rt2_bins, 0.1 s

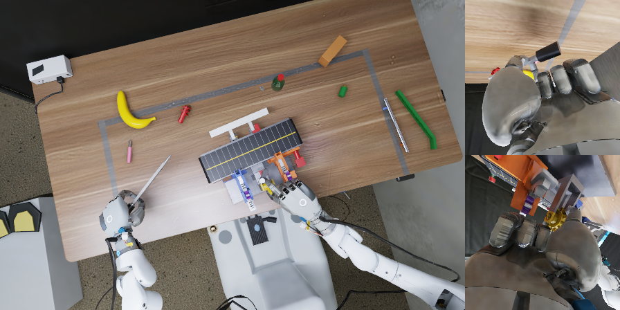R 381 -20 126, 64 31 -70, -71 -9 -70, 51, tips -67 -135 231, -66 -199 231, -28 -145 132, -7 -147 129, 13 -153 122. L 462 395 110, 18 -19 -97, 73 69 -1, 5, tips -61 159 213, -63 175 216, -33 152 123, -12 154 120, 8 159 113. Camera 404 98 1133, 10 -3 -99, -28 -96 0

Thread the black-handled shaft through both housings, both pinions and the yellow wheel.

0 128 128 128 128 128 128 151 128 128 128 128 128 128 128 128 128 128 128 128 128 128 128 121 120 130 128 128 120 255 128 128 128 128 128 128 128 128 128 128 128 128 128 128 128
